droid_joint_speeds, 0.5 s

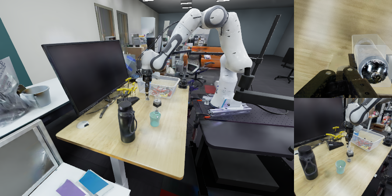R joints 2 25 -1 -117 2 143 -6, 594 12 93, -1 0 -100, -8 100 0, 38. Camera 452 903 531, 14 -87 -47, -99 -16 0

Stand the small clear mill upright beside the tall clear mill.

[-0.10, -0.17, 0.12, -0.28, -0.09, 0.11, -0.62, 1.00]
